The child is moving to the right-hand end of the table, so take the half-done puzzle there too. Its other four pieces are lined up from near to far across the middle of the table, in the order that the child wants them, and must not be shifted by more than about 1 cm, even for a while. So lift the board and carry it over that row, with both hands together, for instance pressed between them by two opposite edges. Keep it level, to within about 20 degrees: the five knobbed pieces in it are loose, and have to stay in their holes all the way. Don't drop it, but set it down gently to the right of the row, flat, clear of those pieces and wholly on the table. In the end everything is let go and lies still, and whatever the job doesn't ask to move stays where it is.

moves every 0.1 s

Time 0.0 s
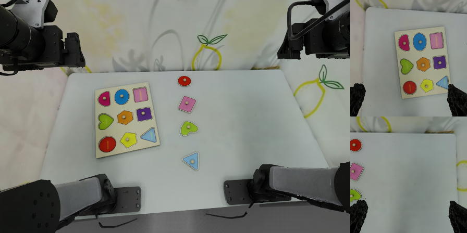C561 R578573335500589546600499503094 L439575326498590543600498509094

R493503502499500500462 L500504498499500500462
R486507503499499500462 L500508495498499500462
R471514507497499500479 L499516491497499500480
R463520509496500500500 L499520487497499500500
R451525513496501499500 L499525482497498500500
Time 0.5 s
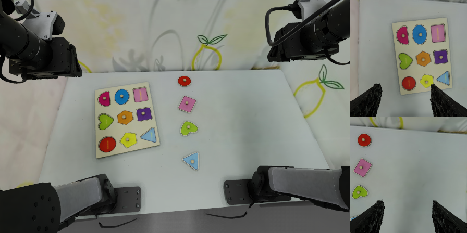C561 R567577337496590543599499510057 L439583324500593537600497509057

R446530517495503499500 L498526480497498501500
R442533520495504499500 L496529479497498501500
R442534522496506499500 L495531480496498501500
R442534522496506499500 L495532481496498501500
R442534521496506499500 L496532482496498502500
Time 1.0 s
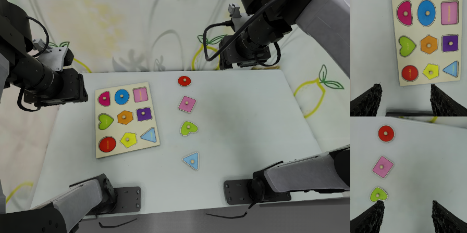C561 R543589341495594534599499516057 L439596316500596528599496513057

R441535521496505499500 L496533482496499502500
R440533522498505499500 L496533483496499502500
R438529523499504500500 L495534483496498502500
R438528524500503501500 L495534484496499502500
R438530523499503501500 L495535485496499502500
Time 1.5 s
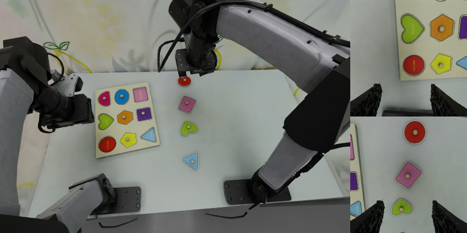C561 R515608348497597524598498518057 L439614308500598517599497517057

R439534521498502500500 L495535487496499502500
R440538519497502500500 L496536488496499502500
R441541517496501500500 L496537489495499502500
R446545514495501500500 L495537491495498502500
R449548512494500500500 L495537493495498501500
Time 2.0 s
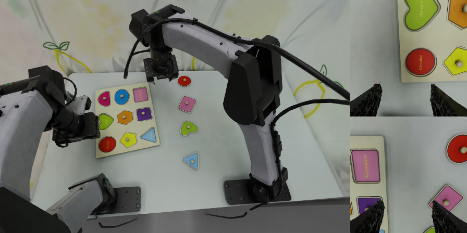C561 R491626356498598519598498521057 L439630302500600509598498518057

R462544505494500500500 L495533495495498501500
R472539501494500499500 L496527497496498501500
R484530497495501499500 L496519499498498501500
R488523498496501500500 L497515499
R494519496497501500500 L498512498
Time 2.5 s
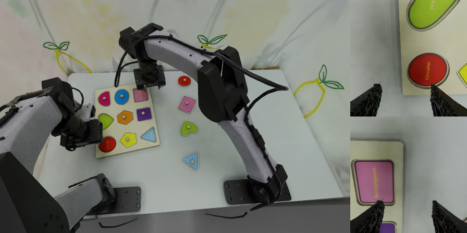C561 R482639358499599515598498522057 L438639302500600505598499519057

R494516497 L499510497
R495513497 L499506496
R498513495497501499500 L499504495
R499513493496501499500 L500503495497498500500
R500513492496501498500 L500503493497498500500
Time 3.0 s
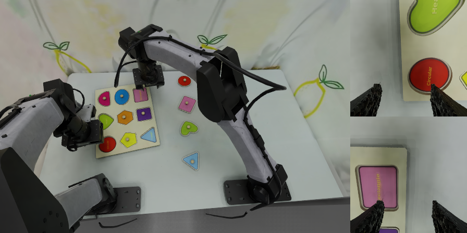C561 R480640359497599516598500522057 L437641303499600506598500519057

R500513492496501498500 L501503493497498500500
R501513492496501498500 L501502493497498500500
R501513492496501498500 L501502493497498499500
R501513492496501498500 L501501493497498499500
R501513492496501498500 L501502493497499499500
R501513492496501498500 L501501493497499499500
R501513492496501498500 L501501493497499499500
R501513492496501498500 L502502493497499499500
R501510493497500498500 L501502493497499499500
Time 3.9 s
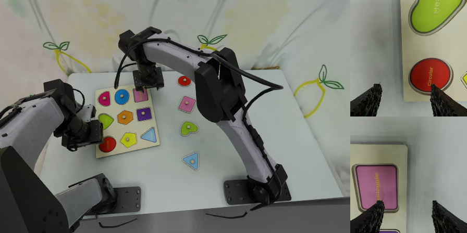C561 R480642358497599515598499521057 L437641303499600506598500519057

R501505496 L501501493497499499500
R502501498 L501501493497499499500
R502500499 L501501493497499499500
R502500499 L501501494497499499500
L501501494497499499500
L501501494
L501501495
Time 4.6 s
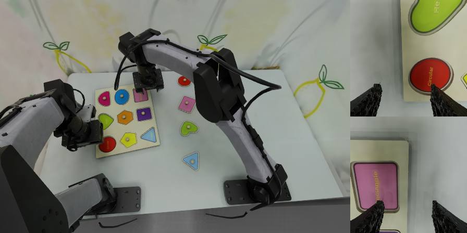C561 R480643358498599514598499521057 L437641303499600506598500519057

L501501495
L501501495
L501501495
L501501495
L501501495
R498506501 L501508494
R496512502 L501515492
R495517502 L501519493
R495520502 L499518499
R495517502 L497514505503500502500
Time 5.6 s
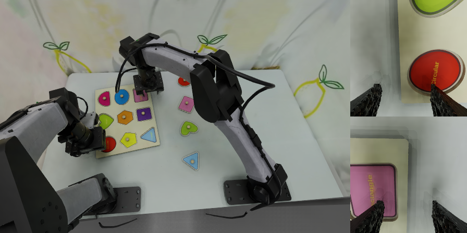C561 R480648357499599512598498521057 L438647299501600501598499520057

R495515502 L496513507504500502500
R495512502 L496511507503500502500
R495515502 L497511506503500502500
R495517502 L497513505
R495519502 L497516505
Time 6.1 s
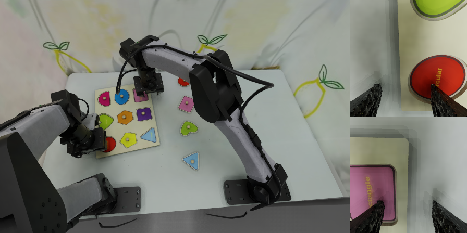C561 R480649357499599512598498521056 L438648299500600502598499521057

R495522502 L497518505
R495524502 L497519505503500502500
R495524502 L496518507503500502500
R495524502 L496517508504500502500
R495524502 L496517508504501502500
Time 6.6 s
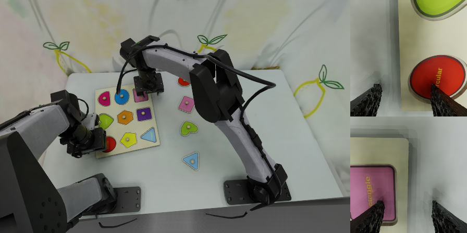C561 R480649357498599513598499521056 L438649299501600502598499521057

R495524502 L496517508504501502500
R495523502 L496517508504501503500
R495523502 L496517508504501503500
R495524502 L496517508503501503500
R495524502 L496517508504501503500
R495517502500500500492 L496510508504501503492
R495510502500500500492 L496503508504501503492
R496510502500500500482 L495503507503501504479
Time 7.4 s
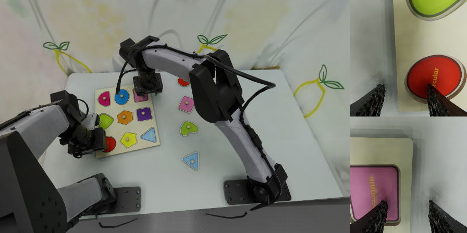C561 R479649357497599513598500522046 L439649299503600503598496521046

R498511502500501499486 L494506504502501504483
R500511503501501498478 L492507503501501505476
R502511504501501498485 L490507502500501507484
R504511504501501497481 L488508501500501508482
R506512504500501496487 L490506501500501507488
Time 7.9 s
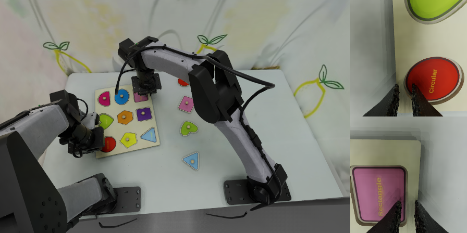C561 R478649357495599513598502521015 L439648300503600504598497522014

R506513502500501496482 L493506501500501505484
R500500500500500500500 L500500500500500500500
R500500500500500500504 L500500500
hold
L500500500500500500514
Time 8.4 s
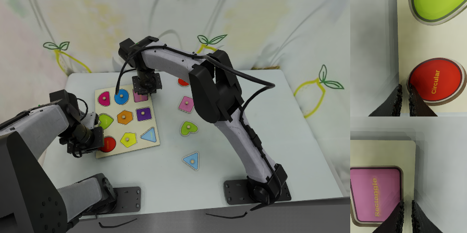C561 R478649358496599514598501521012 L438648300502600504597497522011

hold
L500500500500500500496
L501500501500501499488
L501500500500501500495
hold
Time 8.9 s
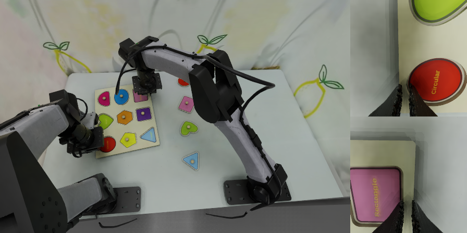C561 R478649358496599514598501521012 L438648300502600504597498522011

hold
R500502500 L500501501500501500507
R500503500 L500501501500501501507
R500505500 L499503502501501502505
R500506500 L500505503
R500507500 L500506504
R500508500 L500507503501500502500
R500508500 L500507503501500502495
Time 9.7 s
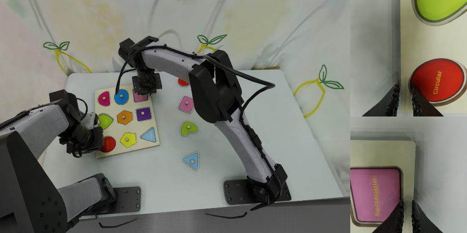C561 R478649358496599514598501521012 L438648300501600503597499523017

R500509500 L500508503501500502495
R500509500500500500495 L499508503501501502492
R500509500500500500495 L498508502501500502495
R501509500500500500490 L498508502501500503489
R501510500500500500491 L498505502501501502490
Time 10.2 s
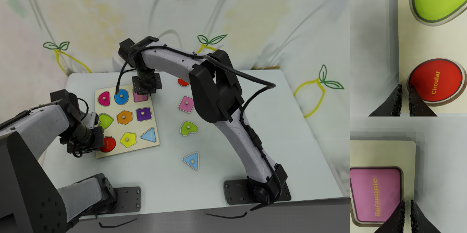C561 R478649358496599514598501521010 L438648300501600503597498523010

R501509500500500500491 L498505502501501502491
R500509500 L498505502501501502491
R501509500 L498505502
R500509500 L498505502
R501509500 L498505502
R501509500 L498505502
R501510500 L498505502
R501509500 L498505502
R501509500 L498505502
R501510500 L498505502
R500510500 L498505502
R500500500 L499496502
R500491500 L499488501
R502474500 L501471501500501501491
R502457501 L502454502
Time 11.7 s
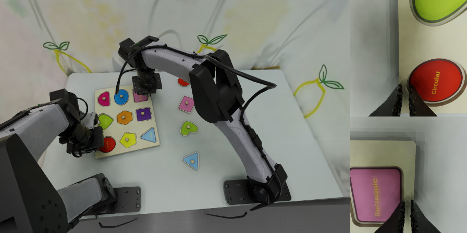C561 R478647357496599513598502521010 L438646299501600502597499523010

R525450504 L524449505
R549451505502501500491 L547452507502502500491
R575463501501503499491 L570468507502503498491
R582466505504503501491 L577478510503503497491
R579469509508502503491 L576485513504502497491
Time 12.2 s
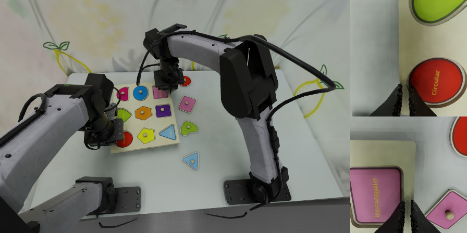C561 R503640355501600506599498513009 L458635301498600501599502514010

R575471512509502505491 L574488514504501497491
R574473513510502505491 L572490517503501498491
R575473515511503505491 L573491519503502498491
R577473514511503505491 L573492521504503497491
R578472514512504505491 L573493521504504497491
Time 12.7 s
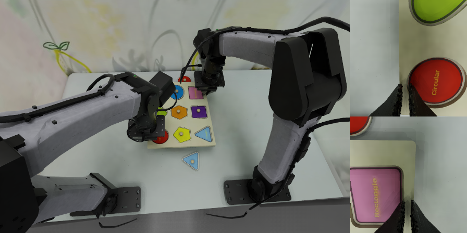C561 R538640353502600504600498502009 L487634305499600501600501502010

R578473514512504504491 L573493520504504497491
R579474513512504504491 L574493520503504498491
R578475513511503503491 L574493518503504498491
R578476512511503503491 L575494517502504498491
R576477511511502503491 L575494514502503499491
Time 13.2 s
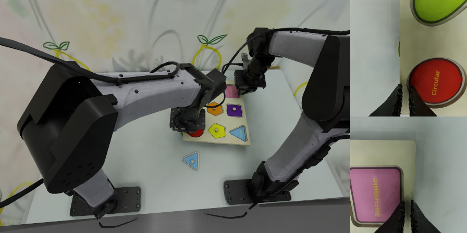C561 R574638354503600506599498489009 L517634313501600503600500491010

R575478510510501503491 L575493511501503499491
R567481510509499503491 L570497507
R559485513509497503491 L564500505500500499491
R542494517509495503491 L549508503
R528504516507494503491 L536515501
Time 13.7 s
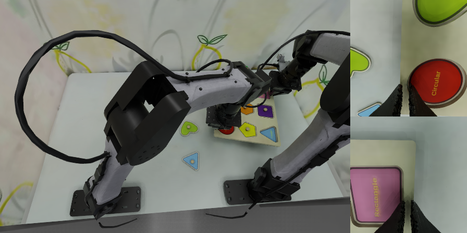C561 R602638353504599510598498482009 L542636316502600504599499486010

R514508515507494503491 L522518499
R507508515507494503491 L516519499
R503504514507495502491 L512517499
R502504511507496503491 L510516499
R501503509506496503491 L508515498
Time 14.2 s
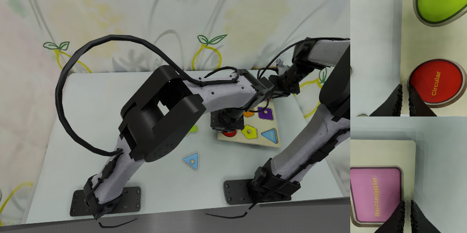C561 R605646355502599510599499484010 L546643317501600503599500488010

R500503508505496502491 L507515498
R499503508505496502491 L506515498
R498503507505496502491 L506515498
R498503507505496502491 L506514498
R499504507504497502491 L506515498
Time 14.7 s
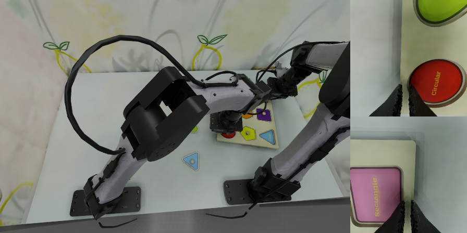C561 R605648356502599512599500485009 L547647317501600503599500489010

R499506506503497502491 L506515497
R499508504503497502491 L505516497
R498511503502497502491 L504517496
R498513501501498502491 L504517495
R498513501501498502491 L503517494
R498513501501498502491 L502517494
R498513501501498502491 L502517494
R498513501501498502491 L502516494
R498513501501498502491 L502517494
R498513501501498502491 L502517494
R498513501501498502491 L502517494
R498513501501498502491 L502517494
R498507501501498502514 L502507494498502501514
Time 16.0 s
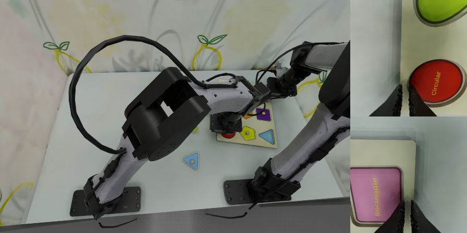C561 R605649357502599514599500485010 L547648317501600505599499490010

R498500501501498502500 L502498494
R498498501501498502508 L502496494498502501505
R496497500501497503500 L503494495499502500494
R496494501501497503508 L504492495499502500506
R497492501501498502509 L504489495499502500509
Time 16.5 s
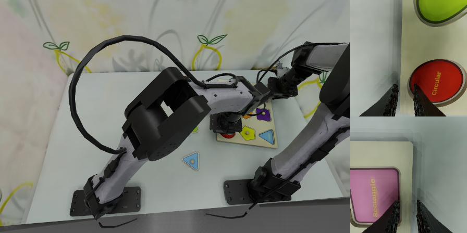C561 R606649357502599515599501485025 L547648317501600504599499490023

R498484501501498501516 L504481495499502500516
R499476501501498501511 L504474495499502500511
R499461502501498501506 L504461494499502500506
R500446505502498500500 L502451493
R501438506504498500500 L499446491
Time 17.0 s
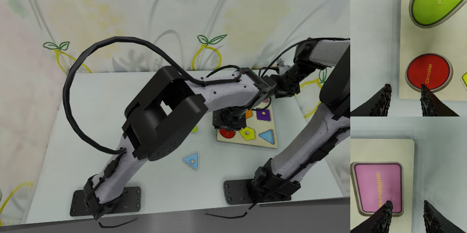C561 R606644357500599512599502485038 L548641318500600504599500490036

R500435503504498500500 L496444489
R499443500504498500500 L493450487
R498453499503498500500 L494456487
R497465497502498500500 L495467488
R498472498503498500500 L498475490
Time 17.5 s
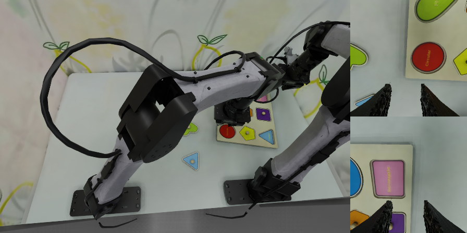C561 R606633357500599512599502485038 L546631317499600503599502490036

R499474500504498499500 L501479491500502498500
R500475502505498499500 L503480492500502497500
R501474503505498499500 L503480493501502496500
R501474504506498499500 L504480493501502496500
R501474504506498499500 L504480493501502496500
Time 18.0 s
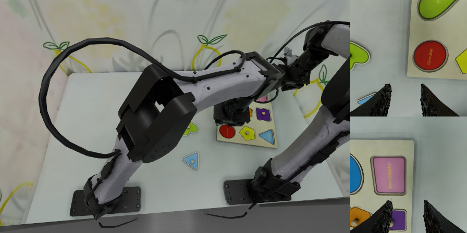C561 R605633356499599510599502485038 L545630317498600503599502490036

R501474505506498499500 L504481493500502497500
R501474505506498498500 L504481493500502497500
R500474505506498498500 L504481493500502497500
R501474505506498498500 L504481493500502497500
R502474505506498499500 L504482493501502496500
R502474505506498499500 L504482493501502496500
R501474505506498498500 L504482493501502496500
R501475505506498498500 L504482493500502497500
R501475505506498498500 L504483493500502497500
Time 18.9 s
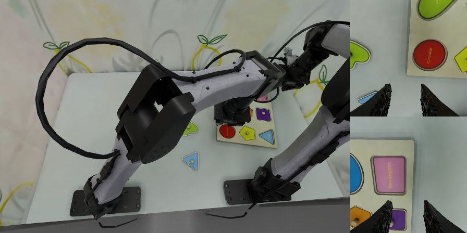C561 R605633356499599510599502485038 L545629316498600503599502489036

R502475505506498498500 L504484494500502497500
R502475505506498499500 L503486495500502497500
R501475505506498499500 L503486496500501497500
R501475505506498498500 L503486496500501497500
R501475505506498498500 L503486496
R501475505506498499500 L503486496
R502475505506498499500 L503486496
R502475505506498498500 L503486496
R501475505506498498500 L503486496
R501475505506498499500 L503487496
R501475505506498499500 L502491497
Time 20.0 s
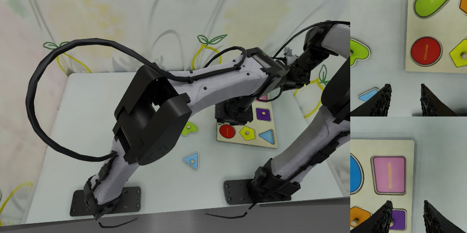C561 R605633356499599510599502485038 L546627316500600504599500489036

R501475505506498498500 L501496498
R501475505506498498500
R502475505506498499500
R502475505506498499500
R501475505506498498500
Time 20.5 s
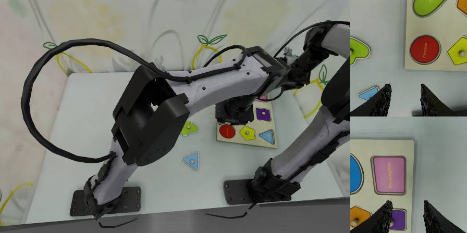C561 R605633356499599510599502485038 L546625315501600504599499489036

R500475505506498498500
R501475505506498499500
R502475505506499499500
R502475505506498499500
R501475505506498498500
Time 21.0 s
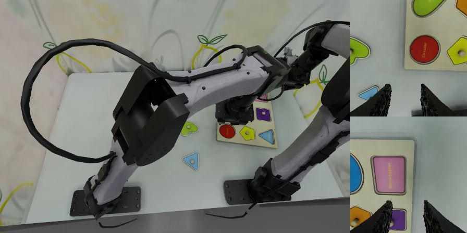C561 R605633356499599510599502485038 L546625315501600504599499489036

R500475505506498499500 L500502500
R501475505506498499500
R501475505506498499500
R501475505506498499500
R501475505506498499500
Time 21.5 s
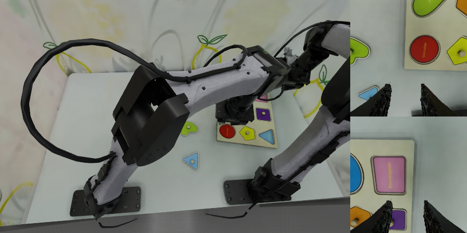C561 R605633356499599510599502485038 L546625315501600504599499489036

done
